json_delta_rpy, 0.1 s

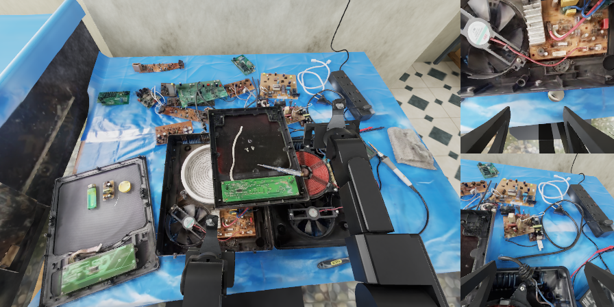R 609 -271 165, 85 -10 -52, -3 -99 14, 99. L 243 66 103, 24 0 -97, -4 -100 -1, 59. Base. Camera 218 26 673, 50 -1 -87, 0 -100 0

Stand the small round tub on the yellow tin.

{"left": {"position": {"x": 1.2, "y": -6.3, "z": -14.4}, "rotation": {"roll": 0.5, "pitch": -0.8, "yaw": -0.1}}}
